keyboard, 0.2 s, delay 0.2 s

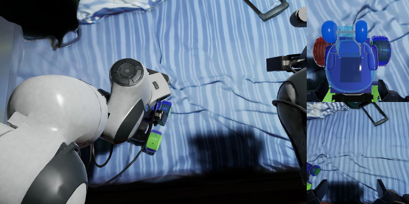R 303 719 430, -7 89 45, 100 3 9, 90. L -35 1028 433, 6 99 13, 94 -1 -35, 89. Camera 1095, 0 90 43, 100 0 0

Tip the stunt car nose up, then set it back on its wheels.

-
